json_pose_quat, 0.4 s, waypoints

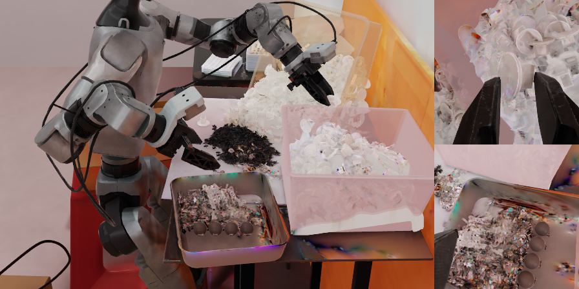R 160 -280 172, 74 33 -58, 37 -93 -6, 82. L 412 -51 170, 64 -38 -67, -58 -81 -9, 20. Camera 189 -1215 698, -1 88 -48, 100 1 0
{"right": {"position": [0.160, -0.280, 0.172], "rotation": [0.112, -0.876, -0.155, -0.443], "gripper": 0.082}, "left": {"position": [0.412, -0.051, 0.170], "rotation": [0.082, 0.864, -0.295, 0.399], "gripper": 0.020}}

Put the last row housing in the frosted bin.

{"right": {"position": [0.160, -0.279, 0.172]}, "left": {"position": [0.430, -0.069, 0.146], "rotation": [-0.014, 0.881, -0.254, 0.399], "gripper": 0.000}}
